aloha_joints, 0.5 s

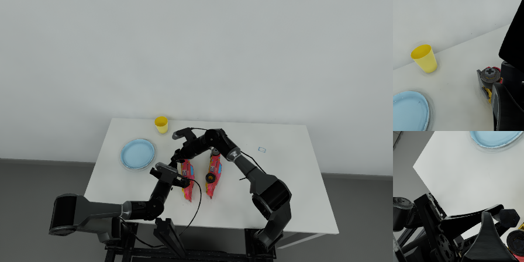R joints 40 102 -92 35 62 -12, 262 64 256, 0 65 -76, 64 -58 -49, 37. L joints -76 75 -35 87 57 -106, 246 83 215, 92 -17 -36, -27 -93 -25, 14. Camera -134 -39 1023, 57 3 -82, 5 -100 -1
[-1.324, 1.309, -0.607, 1.512, 1.003, -1.854, 0.14, 0.700, 1.787, -1.613, 0.619, 1.082, -0.213, 0.37]

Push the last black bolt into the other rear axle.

[-1.324, 1.309, -0.607, 1.512, 1.003, -1.854, 0.00, 0.710, 1.820, -1.602, 0.631, 1.060, -0.225, 0.38]
